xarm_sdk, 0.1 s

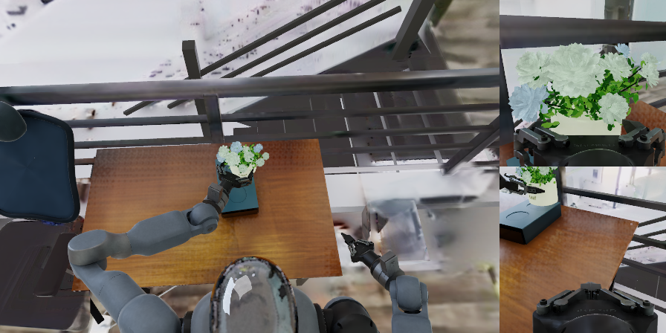R 296 -335 115, 74 37 -56, 45 -89 1, 0. L 599 10 131, 84 -46 -29, -48 -88 -1, 103. Camera -5 2 1275, 45 -2 -89, -5 -100 -1
right.set_servo_cartesian([295.6, -335.2, 115.5, 179.4, -56.3, 27.3])
right.set_gripper_position(0)
left.set_servo_cartesian([599.1, 9.8, 130.5, -178.6, -73.0, -30.0])
left.set_gripper_position(850)

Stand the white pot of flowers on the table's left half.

right.set_servo_cartesian([295.6, -335.4, 115.5, 179.4, -56.3, 27.4])
left.set_servo_cartesian([594.5, 24.1, 138.9, -180.9, -74.0, -27.6])
left.set_gripper_position(658)
